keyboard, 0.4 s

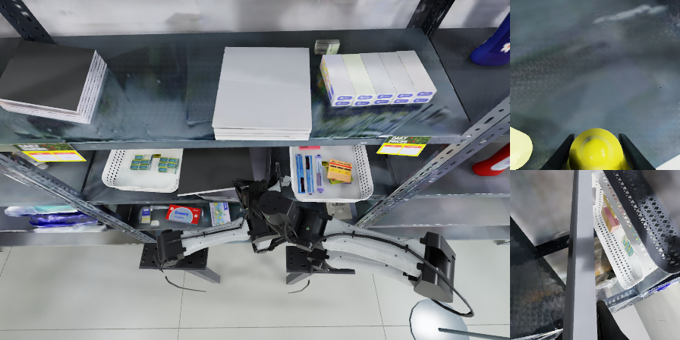R -59 649 294, -66 27 70, 1 94 -35, 7. L 96 1201 351, 32 60 74, 92 1 -40, 27. Camera 1241, -1 89 46, 100 2 0

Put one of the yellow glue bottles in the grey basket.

R> d8 f21 w29 k3 e6 l2 x7 L> x27
